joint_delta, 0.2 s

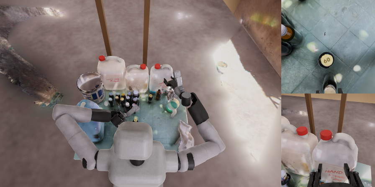R joints 39 56 -32 -104 70 37 -14, 608 -215 336, 88 32 -35, 34 -94 0, 49. L joints -106 42 126 -126 -127 37 37, 309 86 118, 16 -18 -97, -74 -67 0, 43. Camera -166 -13 1310, 55 0 -84, 2 -100 1

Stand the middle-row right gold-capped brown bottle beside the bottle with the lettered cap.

R500500500500500500500501 L444519475510462558479501
